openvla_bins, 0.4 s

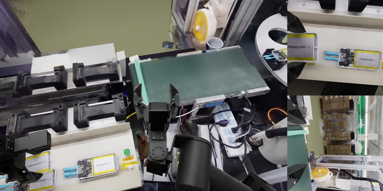R 45 -35 600, 1 -77 64, 100 1 -1, 91. L -340 223 594, 6 48 88, 28 83 -47, 68. Camera 853, 0 -53 -85

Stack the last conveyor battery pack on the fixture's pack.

128 128 128 128 128 128 214 113 164 147 127 129 145 115
